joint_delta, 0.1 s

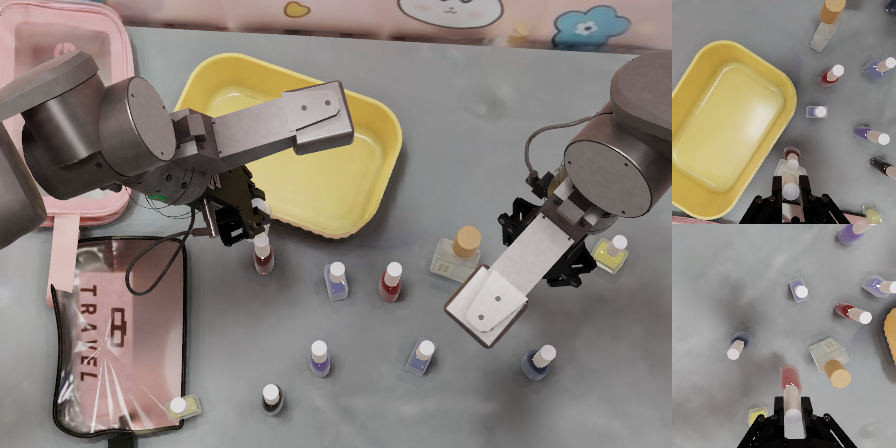R joints 119 33 -130 -100 29 -2 65, 377 -125 158, -8 7 -99, 63 77 0, 16. L joints -84 55 85 -111 -49 67 -40, 403 131 164, 12 -32 -94, -94 -35 0, 16. Camera 147 30 966, 30 3 -95, 10 -99 0

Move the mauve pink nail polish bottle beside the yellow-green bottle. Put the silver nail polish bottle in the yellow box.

R492522481523478466499489 L463443554582486462505489
